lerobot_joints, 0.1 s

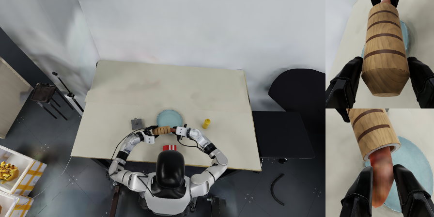R joints -63 -55 54 5 34 8 37, 341 -26 90, 32 78 -54, 92 -12 37, 24. L joints -28 50 -18 4 2 -23 -36, 326 82 90, 52 -79 -33, -66 -13 -74, 48. Camera -95 42 1193, 47 1 -88, 7 -100 2
{"right_j1.pos": -62.8, "right_j2.pos": -55.0, "right_j3.pos": 54.1, "right_j4.pos": 4.5, "right_j5.pos": 33.8, "right_j6.pos": 8.5, "right_j7.pos": 37.3, "right_grip.pos": 30, "left_j1.pos": -27.8, "left_j2.pos": 50.0, "left_j3.pos": -18.2, "left_j4.pos": 4.1, "left_j5.pos": 1.9, "left_j6.pos": -22.6, "left_j7.pos": -35.5, "left_grip.pos": 59}

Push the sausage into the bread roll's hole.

{"right_j1.pos": -62.9, "right_j2.pos": -54.7, "right_j3.pos": 54.0, "right_j4.pos": 5.1, "right_j5.pos": 33.7, "right_j6.pos": 7.5, "right_j7.pos": 37.7, "right_grip.pos": 0, "left_j1.pos": -27.9, "left_j2.pos": 50.0, "left_j3.pos": -18.3, "left_j4.pos": 4.4, "left_j5.pos": 1.9, "left_j6.pos": -22.8, "left_j7.pos": -35.7, "left_grip.pos": 56}
